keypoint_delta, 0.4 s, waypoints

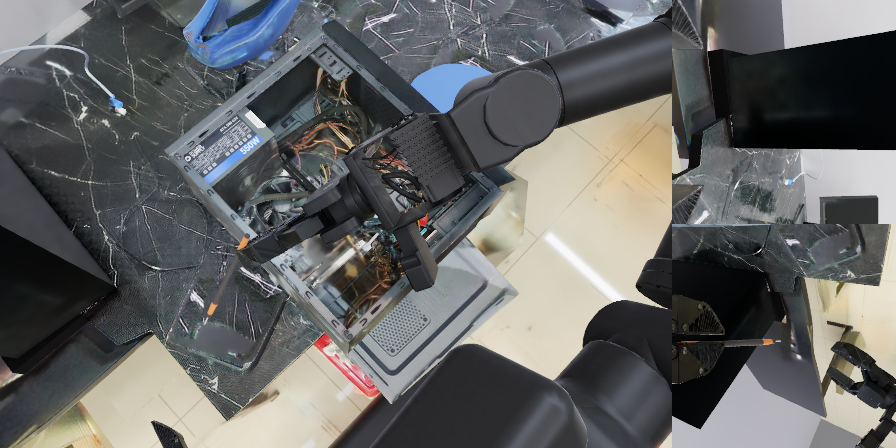R -107 677 186, -81 52 -27, -27 -74 -62, 7. L -313 876 -24, -55 25 80, 82 2 56, 108. Camera 1014, 0 95 32, 100 0 0

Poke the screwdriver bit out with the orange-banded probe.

R477566462475462505476466532 L500500500
